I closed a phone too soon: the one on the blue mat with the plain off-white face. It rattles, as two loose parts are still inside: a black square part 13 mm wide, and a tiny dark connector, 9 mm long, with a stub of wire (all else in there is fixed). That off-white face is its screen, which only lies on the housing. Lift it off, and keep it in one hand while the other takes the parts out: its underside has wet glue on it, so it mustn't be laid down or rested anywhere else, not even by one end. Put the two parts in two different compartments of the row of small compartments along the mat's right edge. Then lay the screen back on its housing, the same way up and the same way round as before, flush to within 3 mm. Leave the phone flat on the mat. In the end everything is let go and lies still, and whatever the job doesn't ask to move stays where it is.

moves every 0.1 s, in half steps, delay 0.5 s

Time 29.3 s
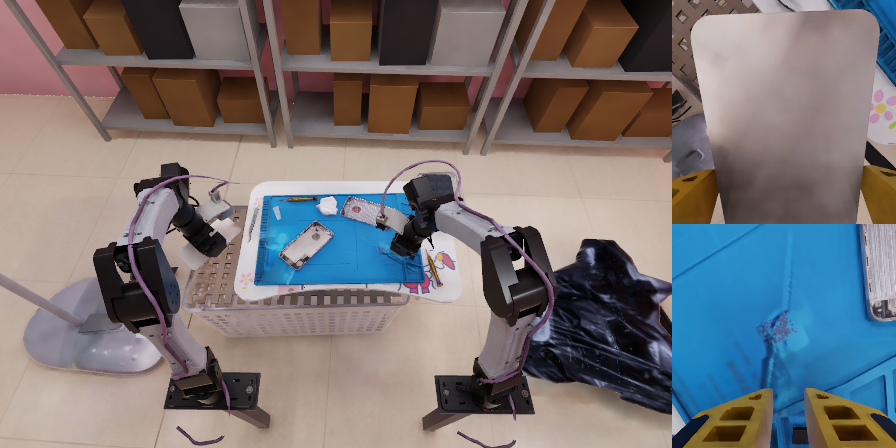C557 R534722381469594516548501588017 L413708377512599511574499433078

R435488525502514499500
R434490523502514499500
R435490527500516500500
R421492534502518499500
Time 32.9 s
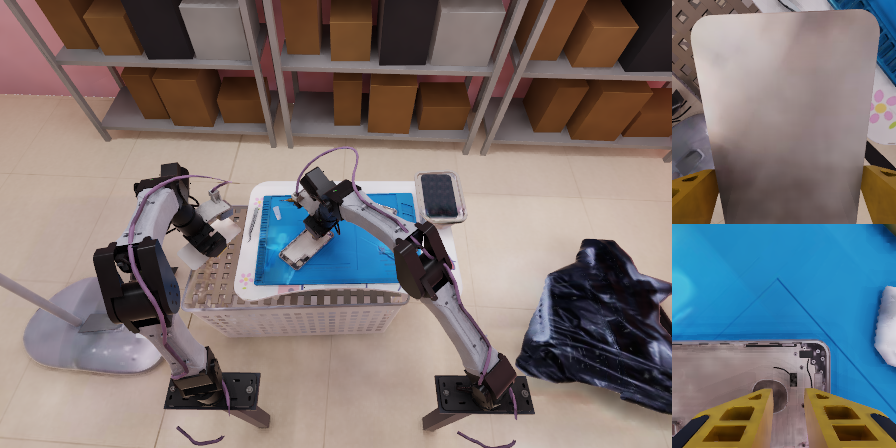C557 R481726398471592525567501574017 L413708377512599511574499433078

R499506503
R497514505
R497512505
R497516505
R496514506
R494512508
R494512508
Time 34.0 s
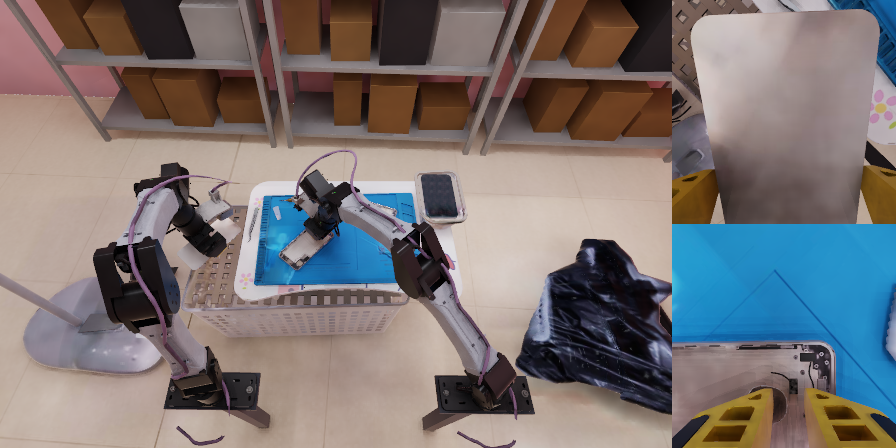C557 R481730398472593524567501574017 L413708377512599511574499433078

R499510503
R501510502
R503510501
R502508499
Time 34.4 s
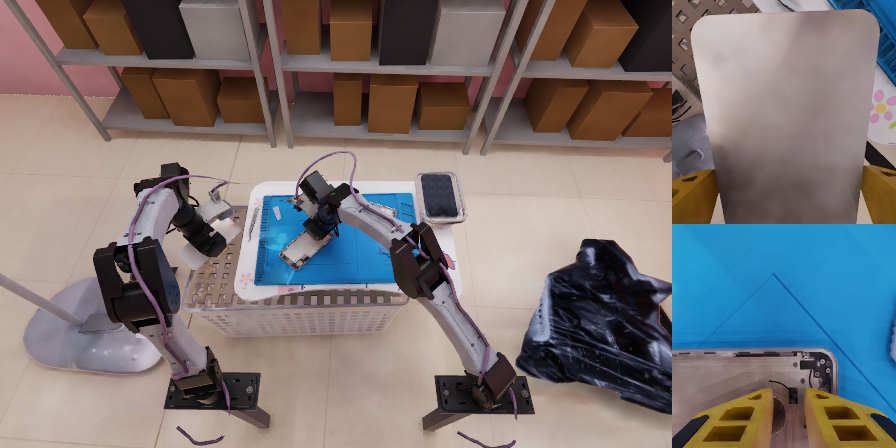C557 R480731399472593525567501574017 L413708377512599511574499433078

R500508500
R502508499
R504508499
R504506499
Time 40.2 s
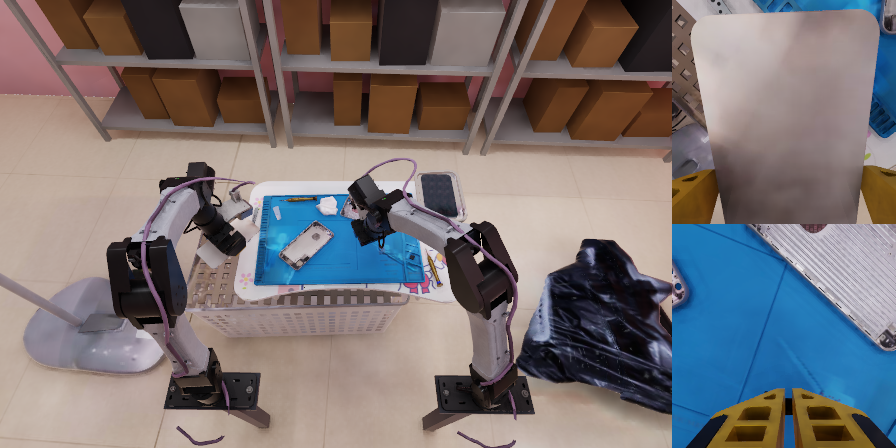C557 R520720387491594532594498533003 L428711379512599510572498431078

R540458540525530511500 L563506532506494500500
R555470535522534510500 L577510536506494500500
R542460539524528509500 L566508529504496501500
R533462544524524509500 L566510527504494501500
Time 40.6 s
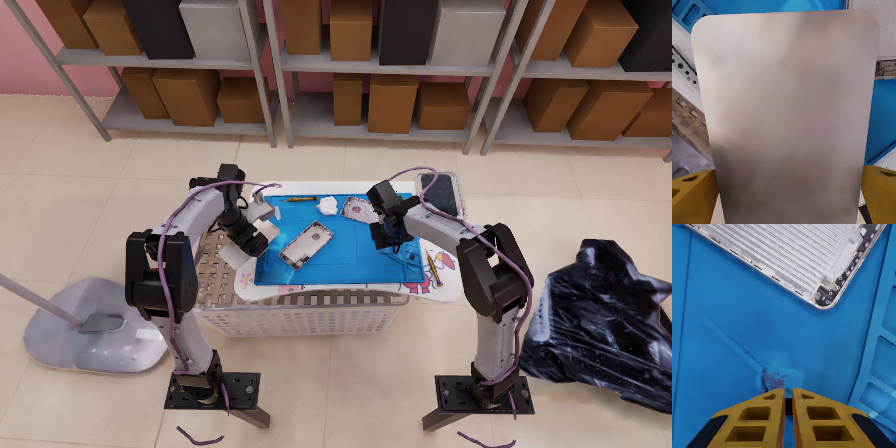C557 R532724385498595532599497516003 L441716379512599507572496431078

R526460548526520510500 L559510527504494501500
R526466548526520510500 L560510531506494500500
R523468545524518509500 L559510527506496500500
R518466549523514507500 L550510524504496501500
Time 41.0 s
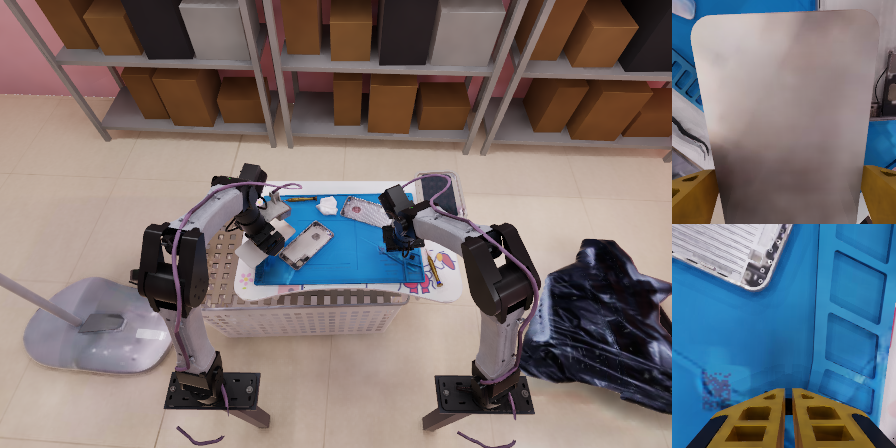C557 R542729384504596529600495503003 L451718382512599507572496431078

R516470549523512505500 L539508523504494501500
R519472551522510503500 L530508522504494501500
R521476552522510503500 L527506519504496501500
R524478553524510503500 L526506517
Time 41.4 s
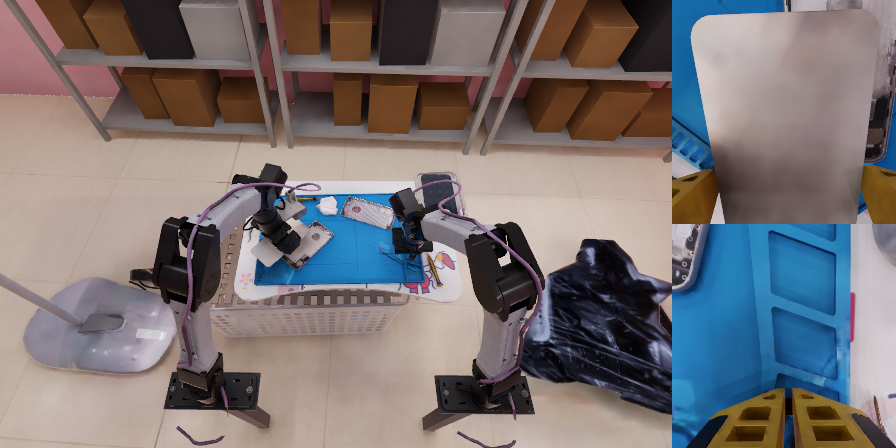C557 R546731384505596529600496496003 L460721384512599507573497431078

R524478553523510501500 L522502516
R522480556523510499500 L518504517
R523484558523510499500 L518508515
R524486560525510498500 L518510517
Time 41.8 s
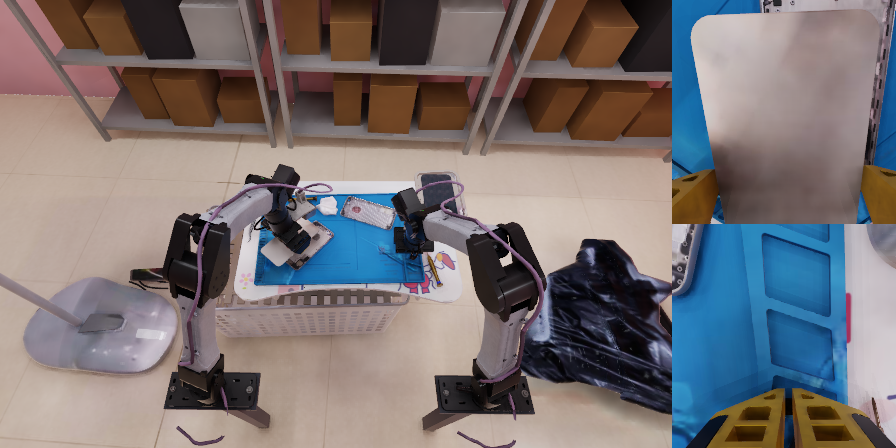C557 R546731384503596529600498495003 L464723385511599507574497432078

R524486560525510498500 L518508515
R523486558524510496500 L513504515
R523486558524510496500 L511500513
R523486558524510496500 L511498513
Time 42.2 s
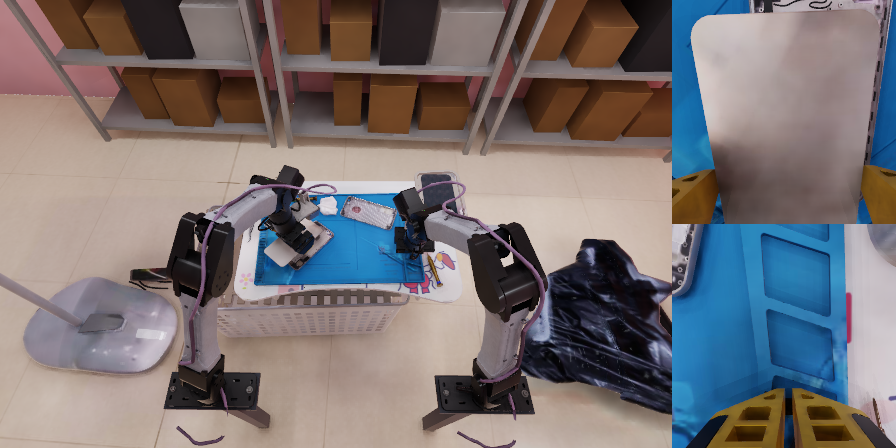C557 R546731384502596529600500495003 L466724386511599508574497433078

R524486560524510496500 L510498511
R524486560524510496500 L510498511
R523486558524510496500 L508498510
R523486558524510496500 L505498509
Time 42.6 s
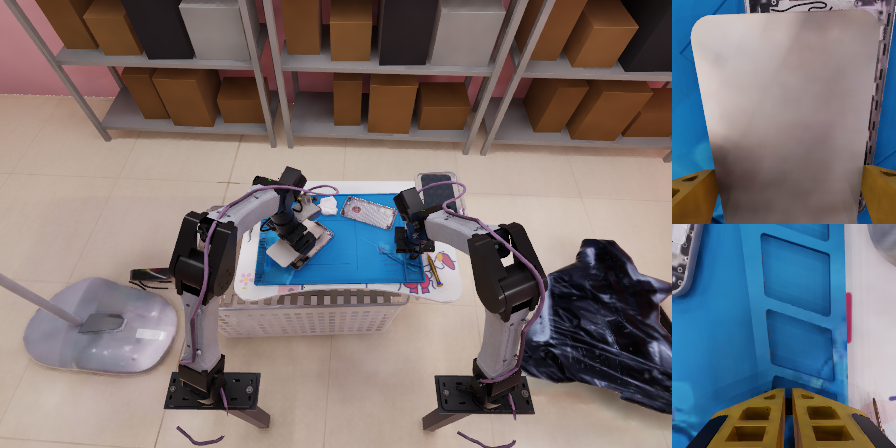C557 R546731384502596529600500495003 L467725386511599508574497433078

R524486560524510496500 L502500506
R523486558524510496500
R523486558524510496500
R523486558524510496500
R524486560524510496500
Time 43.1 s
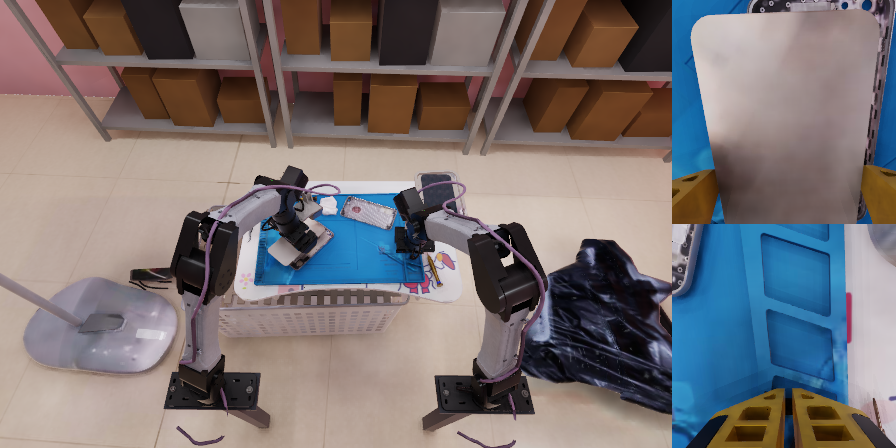C557 R546731384502596529600500495003 L468725387511599509574498433078

R500500500500500500500
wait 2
R501500504
R502494506
R502488506504502501500
R504480513506502500500
R507472521508504499500
R512472530510504499500
R514472537513504500500
R516472543515504499500
R517470545515504499500
R515472548516504497500
R508474552518504498500
R508474556520504498500
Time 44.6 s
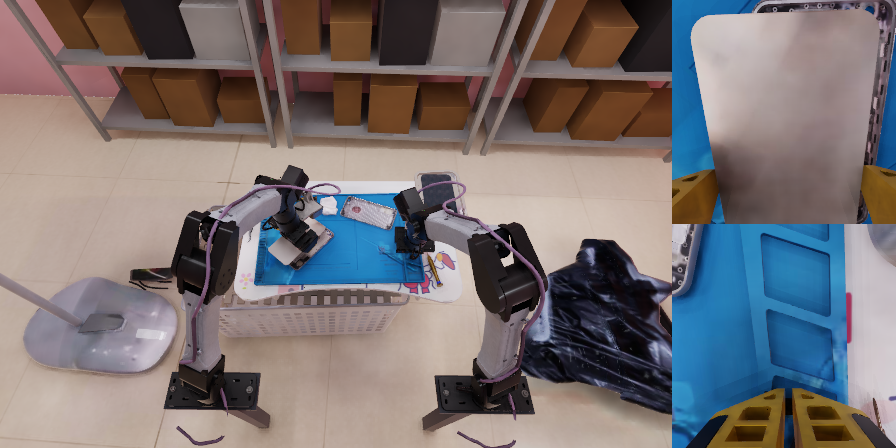C557 R546731384501596528600500495003 L468725388511599510574498433078

R508476558521504500500
R508480558523504499500
R508480558523504499500
R508480558523504499500
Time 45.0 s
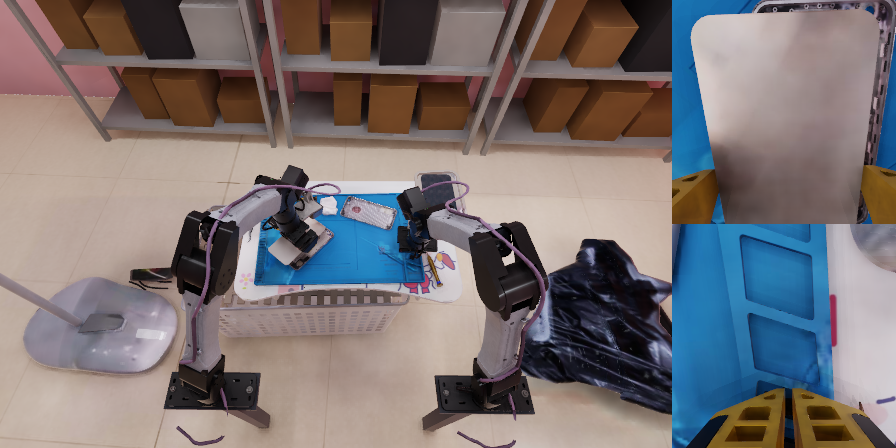C557 R548732384502596527600499494003 L468725388511599510574498433078

R508480558523504499500
R508480558523504499500
R508480558523504499500
R508480558523504499500
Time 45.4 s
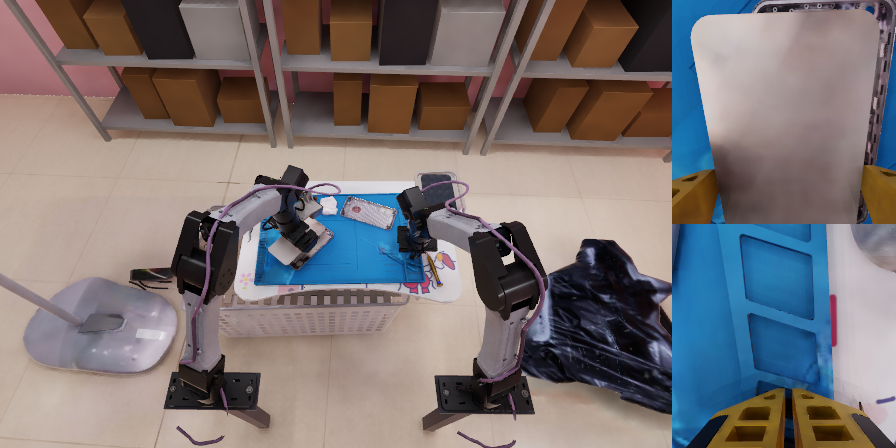C557 R548732384502596527600499494003 L468725388511599510574498433078

R508480558523504499500
R508480558523504499500
R508480558523504499500
R508480558523504499500
R508480558523504499500
R508480558523504499500
R508480558523504499500
R500500500500500500500
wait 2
R499498504
R499498504503500501514
R500498506503500501508
R499500504
R497500505
R497500503
R497500503
R497500503
R497494503
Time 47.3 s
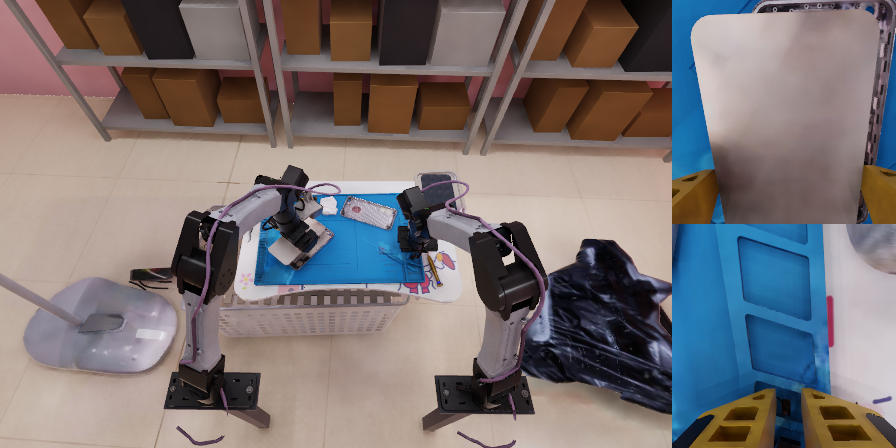C557 R549732384503596527600498494012 L468725388511599510574498433078

R497488503
R497472503
R495456504
R492432501505488503500 L506502498
R485408499509478503500 L510504499
R470390493517464507540 L520506496
R453376496526454510540 L526508496
R438378497532448513540 L528510495
R431392489530446514540 L525512498
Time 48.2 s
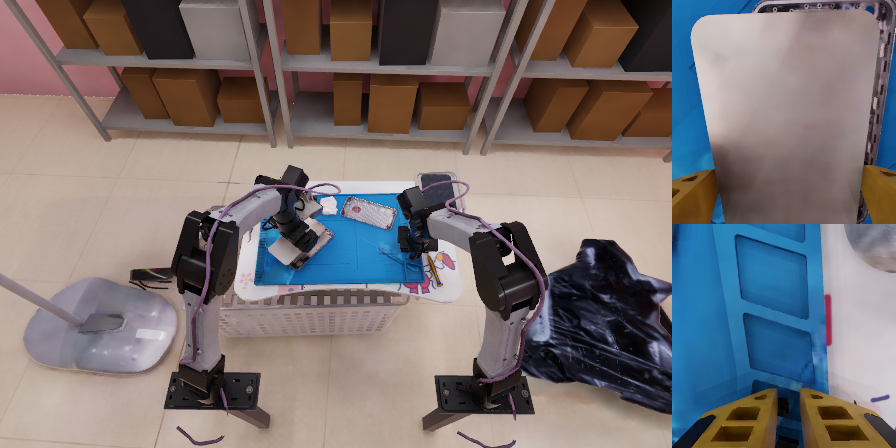C557 R549731384504597526600498494012 L468725388511599510574498433078

R444418495525458511535 L515508501
R451424499523464512515 L510508505
R454426502525468511500 L506508506
R453422503525468513500 L504510505
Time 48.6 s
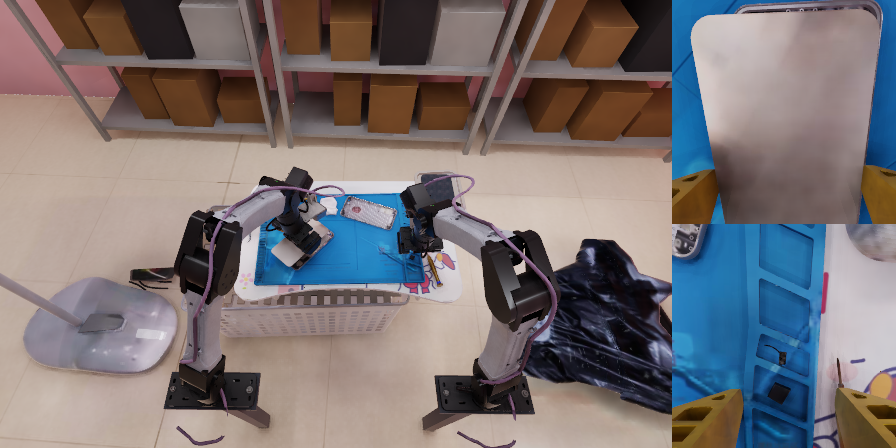C557 R547721379500596527599497511060 L471726386511599509573498432078

R455420504525472513500 L506510504
R462428512523478513500 L503508503
R466432513523482512500 L503508501
R468434512521484512500 L501508502
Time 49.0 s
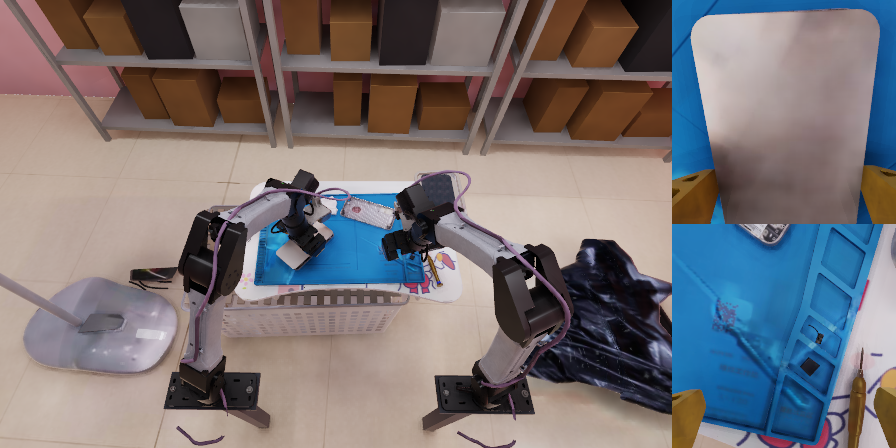C557 R542716375493595529596498529093 L473727386511599508573498432078

R466432511521482514500 L500508500
R466430511521482514500 L500510500
R466428511523484513500 L500510500
R468434512521486514500 L497510499
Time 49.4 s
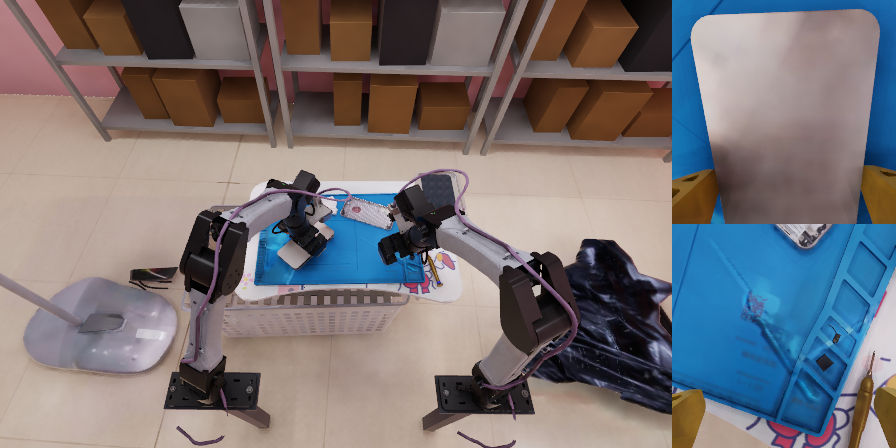C557 R539713373489594531592498539093 L474728386511599509573498432078

R471438516521490514500 L497510497
R476442516519492513500 L497510497
R476444518519494513500 L494512496
R476444518519496513500 L494512496
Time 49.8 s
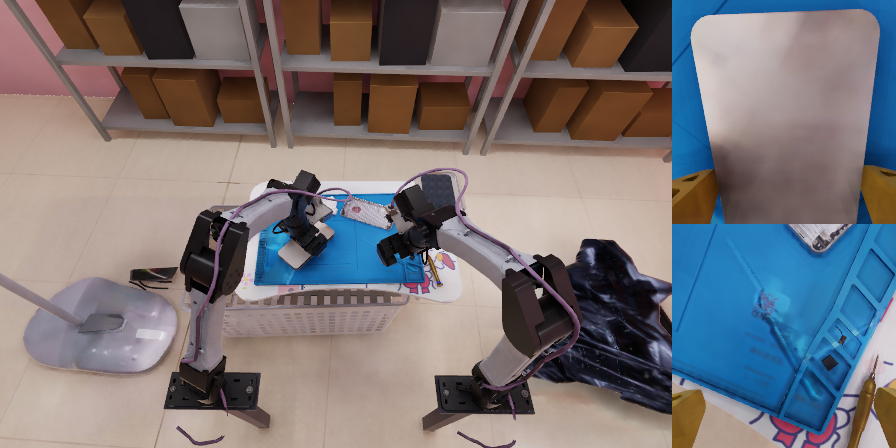C557 R537711372486594531590499544093 L474728387512599510574498432078

R477444520519496513500 L496510495
R479448519519496513500 L497506497
R483460520516498510500 L497504497
R487474517511498507500 L497504497
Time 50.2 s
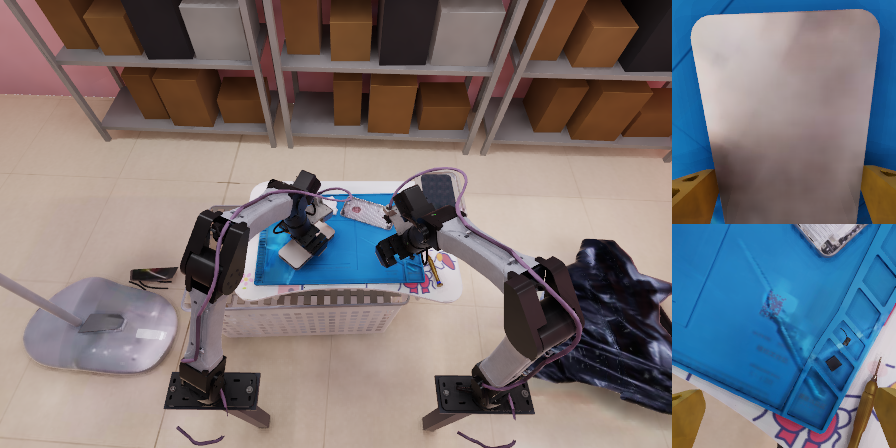C557 R536710371485594531589499547093 L475729387512599510574498433078

R492484513505500503500 L497502497
R494492508
R499498504
R502506499
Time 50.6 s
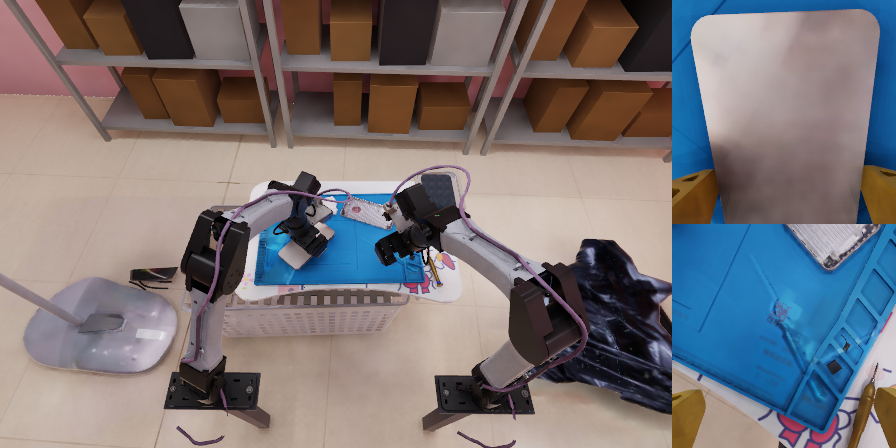C557 R535705372481591536588500548093 L474729387511599510574498433078

R503508497
R504508499
R504508499
R503508497
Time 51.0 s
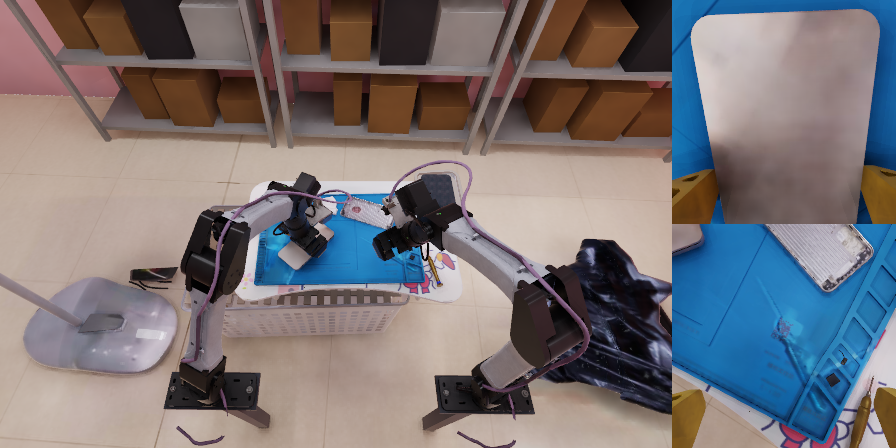C557 R533702374479589539588500548093 L474730386511599510574498433078

R503508497
R504508499
R501506497
R501506497
R501504497
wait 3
L500500500500500500517
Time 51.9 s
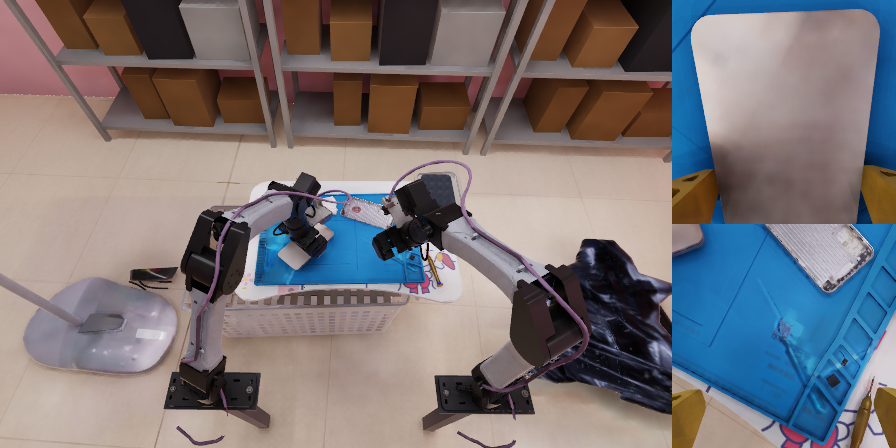C557 R533703374479590539588500548093 L474730386511599510574498433078

L500500500500500500517
L500500500500500500510
hold
hold
hold
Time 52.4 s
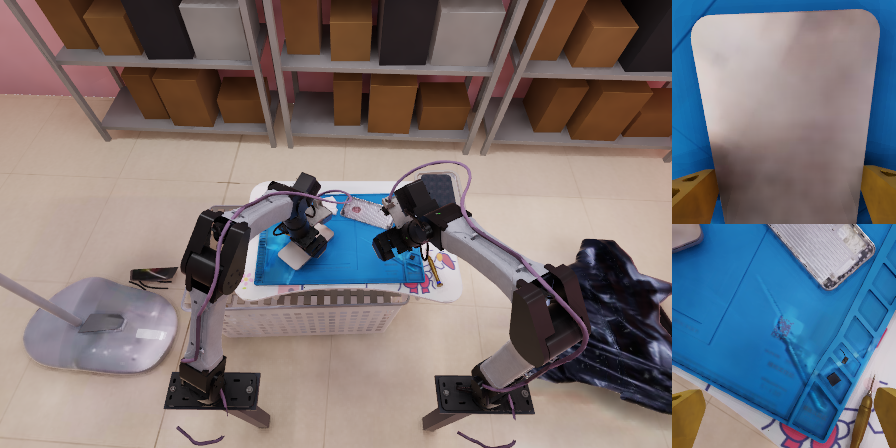C557 R533703374479590538588500548093 L474730386511599510574498433084

L500496500
L500492500
L500486500
L500478500
L502460499503500497500
L503444501507500496500
L504418501512500492500
L508400498516500491500
L507390489517500488500
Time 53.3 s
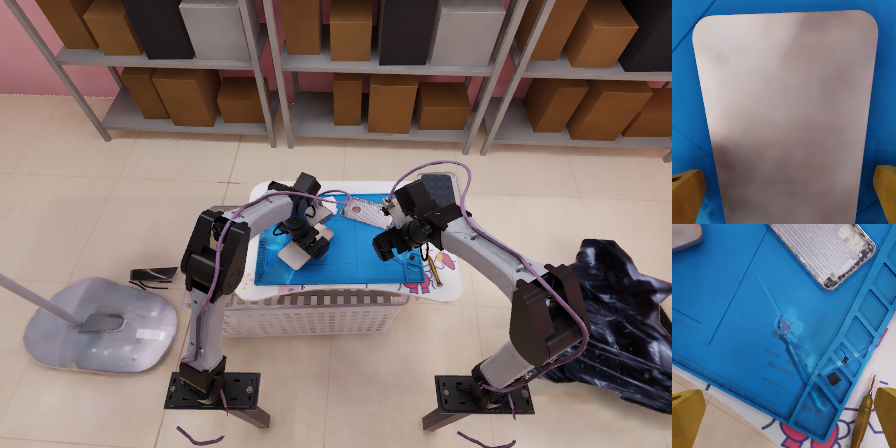C557 R533703374479590538588500548093 L474730386511599509574498433094

L506394481515500489500
L503428482510500492500
L501462485
L501488489
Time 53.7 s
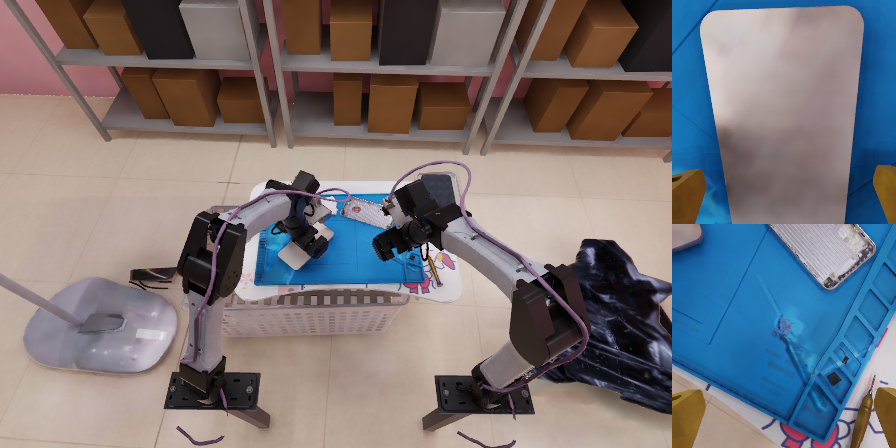C557 R533703374479590538588500548093 L473723385512599512574499433094

L501496491
L502496493
L503494495
L503494497
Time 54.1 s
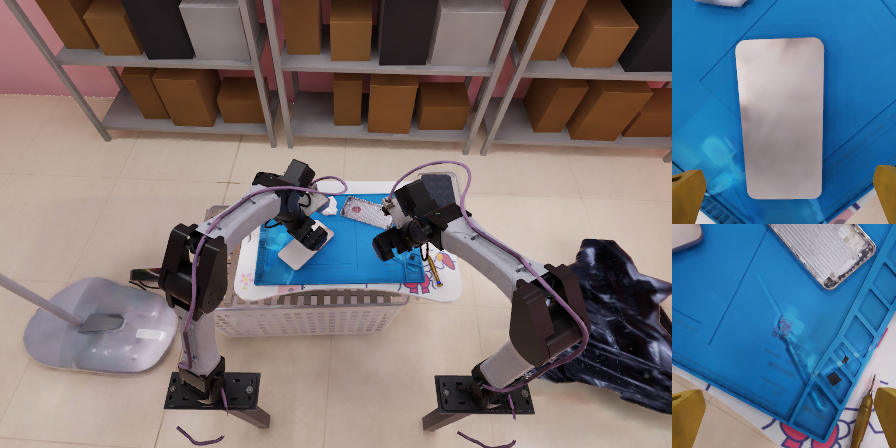C557 R533703374479590538588500548093 L474710384516597519574501433094

L503494497
L502494499
L502494499
L502494499
